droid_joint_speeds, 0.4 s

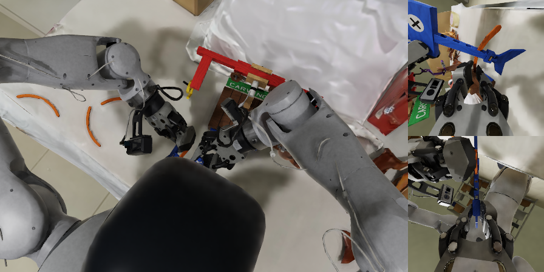R joints 33 -83 -42 -85 104 27 63, 264 79 228, -63 49 -61, -18 -85 -50, 16. L joints -19 -27 43 -106 107 0 49, 295 130 150, -18 -84 -51, -30 55 -78, 5. Camera 122 -30 1221, 19 12 -97, 54 -84 0

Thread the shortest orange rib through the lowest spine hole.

[0.00, 0.00, 0.00, 0.00, 0.00, 0.00, 0.00, 1.00, 0.01, -0.01, 0.01, 0.02, 0.00, 0.01, 0.01, 1.00]
